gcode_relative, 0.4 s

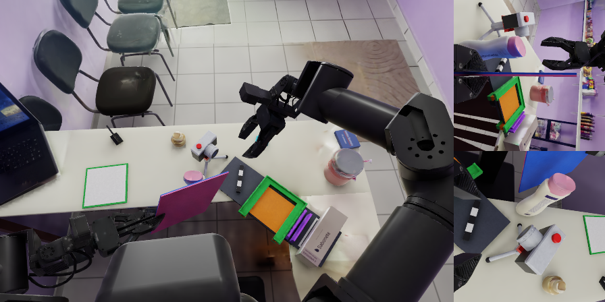R 468 -139 169, -22 51 -83, 97 8 -21, 72. L 258 103 188, 43 -84 -34, -89 -45 0, 5. Camera 81 -72 919, 45 -2 -89, -4 -100 0

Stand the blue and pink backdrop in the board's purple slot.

T1 G91 G1 X-85.3 Y16.9 Z111.3 A16.2 B-7.8 C16.1 S72.3
T2 G91 G1 X0.0 Y0.0 Z0.0 A0.0 B0.0 C0.0 S0.0
